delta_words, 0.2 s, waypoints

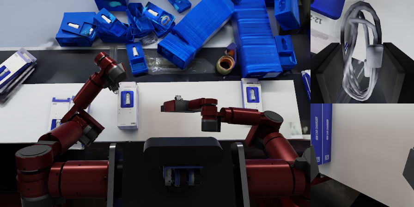R 60 1167 333, -47 87 16, 88 46 10, 78. L -214 1167 450, 0 100 0, -91 0 -41, 30. Camera 1285, -1 96 29, 100 1 0

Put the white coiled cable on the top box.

R right 0 tipaway 0 L right 8 up 2 near 10 close 3
